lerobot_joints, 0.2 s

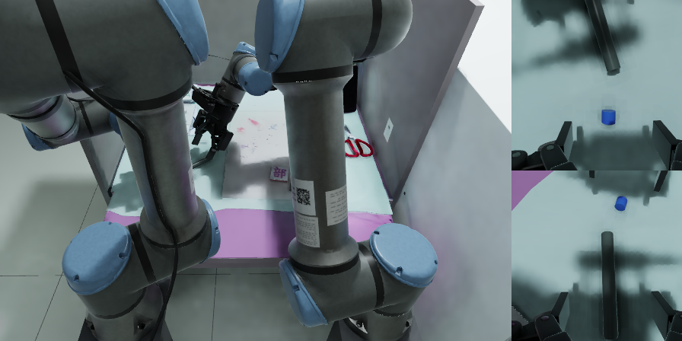R joints 105 -62 102 -115 -58 -118, 454 141 54, -34 46 -82, 80 60 0, 73. L joints -63 -87 -139 -45 82 96, 384 271 55, 5 -13 -99, -94 -35 0, 71. Camera -335 6 756, 71 -2 -70, -1 -100 1
{"right_j1.pos": 104.6, "right_j2.pos": -61.7, "right_j3.pos": 101.8, "right_j4.pos": -115.0, "right_j5.pos": -57.8, "right_j6.pos": -117.7, "right_grip.pos": 83, "left_j1.pos": -62.9, "left_j2.pos": -86.9, "left_j3.pos": -139.0, "left_j4.pos": -44.9, "left_j5.pos": 82.0, "left_j6.pos": 96.3, "left_grip.pos": 82}

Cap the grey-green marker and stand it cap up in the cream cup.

{"right_j1.pos": 105.6, "right_j2.pos": -60.4, "right_j3.pos": 102.4, "right_j4.pos": -117.5, "right_j5.pos": -57.5, "right_j6.pos": -116.6, "right_grip.pos": 60, "left_j1.pos": -62.4, "left_j2.pos": -89.0, "left_j3.pos": -140.0, "left_j4.pos": -42.0, "left_j5.pos": 82.0, "left_j6.pos": 97.4, "left_grip.pos": 60}
